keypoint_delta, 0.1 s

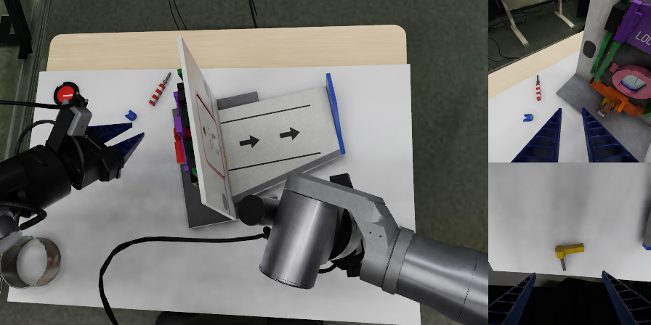R 93 774 53, 27 96 4, -13 -1 99, 92. L -289 714 217, 54 60 59, 77 -8 -63, 29. Camera 856, -13 97 21, 99 13 0

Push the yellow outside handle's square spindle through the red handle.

R499500500502501495501501504 L503494513490514498474527487
